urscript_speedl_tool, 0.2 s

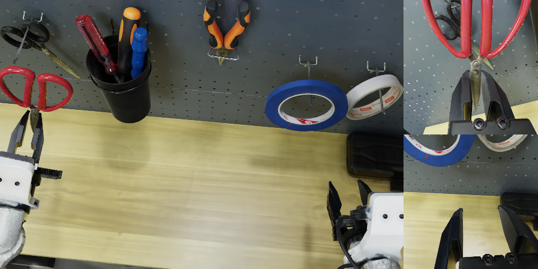R 215 637 168, -5 38 92, 100 1 5, 40. L -243 577 256, 9 -1 100, 93 36 -8, 12. Camera 826, 0 93 37, 100 0 0

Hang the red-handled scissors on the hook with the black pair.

speedl(in_tool([0.000, 0.000, 0.000, 0.00, 0.00, 0.00]), a=5) # right
rq_move(133) # right
speedl(in_tool([0.003, -0.001, 0.001, 0.00, 0.00, 0.00]), a=5) # left
rq_move(255) # left
